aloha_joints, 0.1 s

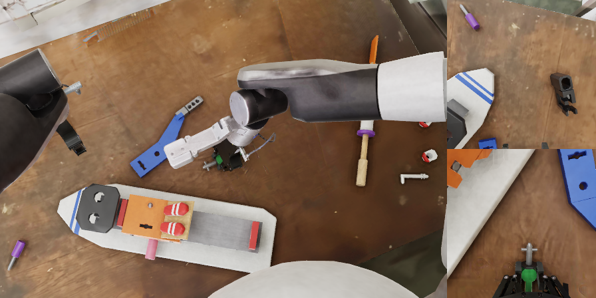R joints 83 41 -112 -94 43 36 35, 389 -102 19, 1 30 -95, 100 -2 0, 21. L joints -106 14 130 -63 129 -40 55, 523 140 142, 5 5 -100, 99 11 5, 48. Camera 154 5 979, 25 -12 -96, -44 -90 0
[-1.851, 0.237, 2.268, -1.104, 2.250, -0.701, 0.964, 0.70, 1.446, 0.720, -1.956, -1.634, 0.744, 0.627, 0.610, 0.30]

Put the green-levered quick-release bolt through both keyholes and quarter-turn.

[-1.851, 0.237, 2.268, -1.104, 2.250, -0.701, 0.964, 0.69, 1.457, 0.728, -1.954, -1.645, 0.745, 0.633, 0.618, 0.00]
